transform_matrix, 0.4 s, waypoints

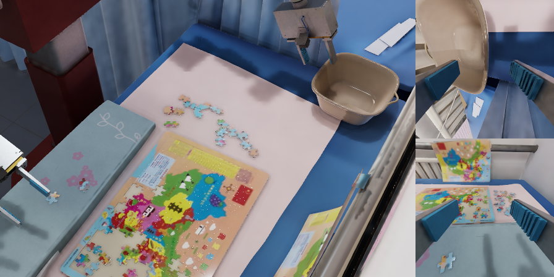R 286 -397 151, 93 0 -36, 0 -100 0, 74. L 596 362 113, 46 2 -89, -89 3 -46, 74. Camera 888 -686 1051, -33 54 -77, 85 52 0
right matrix: 0.358 -0.005 0.934 0.286 -0.006 -1.000 -0.003 -0.397 0.934 -0.005 -0.358 0.151; gripper: 0.074
left matrix: -0.021 -0.887 0.461 0.596 -0.999 0.033 0.017 0.362 -0.030 -0.460 -0.887 0.113; gripper: 0.074

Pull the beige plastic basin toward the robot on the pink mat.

left matrix: -0.020 -0.908 0.418 0.605 -0.999 0.030 0.018 0.361 -0.029 -0.417 -0.908 0.095; gripper: 0.057
